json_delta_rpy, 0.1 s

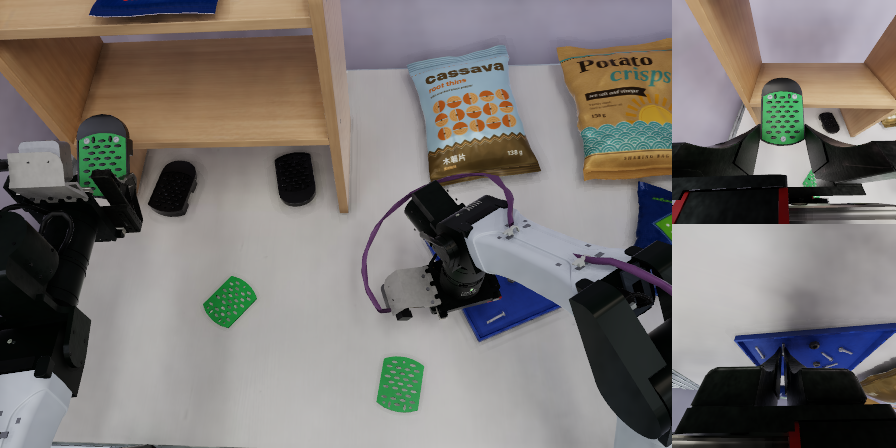R 294 -151 16, 0 -1 -100, 96 29 0, 3. L 352 343 271, 99 5 -11, 5 -100 -1, 65. Camera -14 -12 852, 46 9 -88, 4 -100 -8

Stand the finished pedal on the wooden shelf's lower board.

{"right": {"position": {"x": -0.3, "y": -0.2, "z": 0.0}, "grip": 0.00}, "left": {"grip": 0.28}}
